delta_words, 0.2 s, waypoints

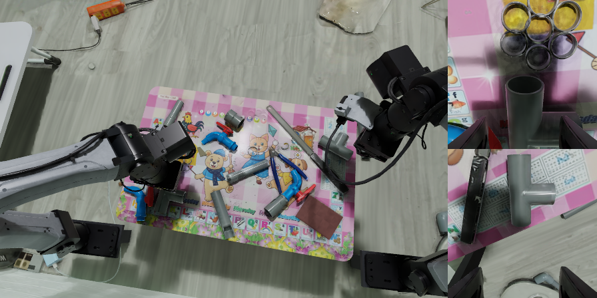R 289 599 191, 0 100 1, 56 -1 83, 57. L -179 674 127, -1 100 -1, 97 1 -24, 53. Camera 726, -5 96 29, 100 5 0

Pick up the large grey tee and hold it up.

R left 10 down 1 away 2 tipaway 3 cw 5 tipleft 6 open 1 L right 2 down 24 away 2 tipaway 0 open 1
